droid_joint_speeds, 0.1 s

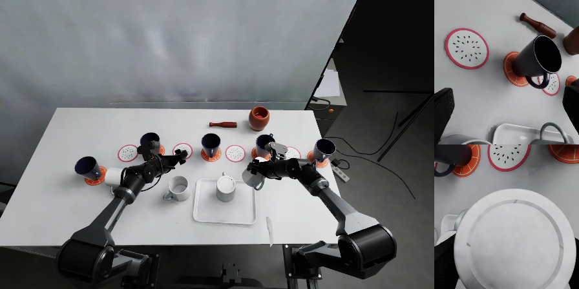R joints 22 79 -49 23 37 8, 303 -156 159, 42 36 -83, -5 -91 -42, 79. L joints -10 77 -50 -20 23 -18, 355 174 182, 70 -35 -62, 5 -84 54, 99. Camera -94 26 952, 55 -2 -84, -4 -100 0

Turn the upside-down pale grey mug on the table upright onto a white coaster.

[0.08, 0.25, -0.35, 0.51, 0.26, 0.25, 0.61, -0.52, -0.38, 0.59, -0.37, -0.76, -0.78, 0.00]
